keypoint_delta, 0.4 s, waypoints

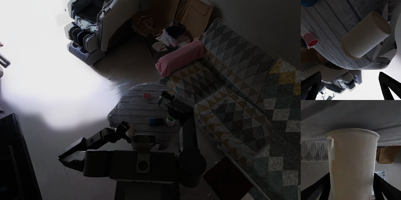R 167 1167 752, 43 52 74, -86 -2 51, 60. L -198 1103 419, 18 76 63, -62 58 -53, 86. Camera 1234, 0 86 51, 100 0 0

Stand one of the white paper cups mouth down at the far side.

R497506499497495505504498499 L520505490471488511508526474
